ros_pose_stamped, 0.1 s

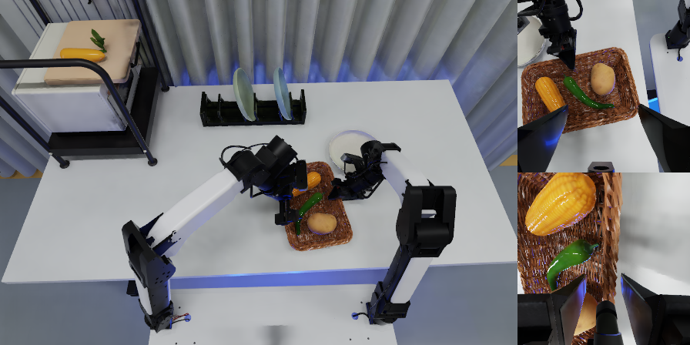R 329 -216 56, -6 53 -85, 12 -84 -53, 37. L 242 -73 218, 2 -54 -84, -100 4 -4, 82. Camera -102 19 947, 51 1 -86, -2 -100 -2
right_pose: {position: {x: 0.3288, y: -0.2162, z: 0.0555}, orientation: {x: -0.959, y: -0.065, z: 0.015, w: 0.275}}
right_gripper: {position: 0.0375}
left_pose: {position: {x: 0.2420, y: -0.0729, z: 0.2176}, orientation: {x: 0.662, y: -0.695, z: 0.209, w: 0.187}}
left_gripper: {position: 0.0818}

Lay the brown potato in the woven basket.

right_pose: {position: {x: 0.3288, y: -0.2524, z: 0.0883}, orientation: {x: -0.968, y: -0.068, z: 0.023, w: 0.241}}
right_gripper: {position: 0.0383}
left_pose: {position: {x: 0.2420, y: -0.0729, z: 0.2175}, orientation: {x: 0.662, y: -0.695, z: 0.209, w: 0.187}}
left_gripper: {position: 0.0832}
